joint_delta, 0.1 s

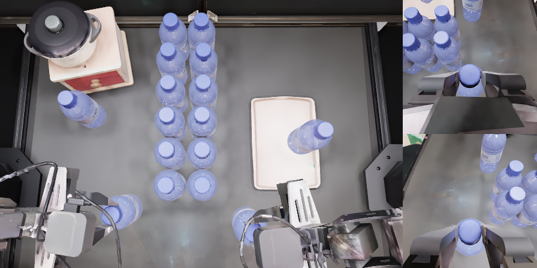R joints 13 -16 34 -5 31 6, -67 -84 188, -9 66 -75, 99 14 0, 28. L joints -10 -29 44 7 37 -10, -38 152 183, -5 -62 -79, -100 8 0, 28. Camera 6 -6 688, 18 1 -98, -1 -100 -1

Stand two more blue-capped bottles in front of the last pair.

R482563419497492505472 L489570431500469500472
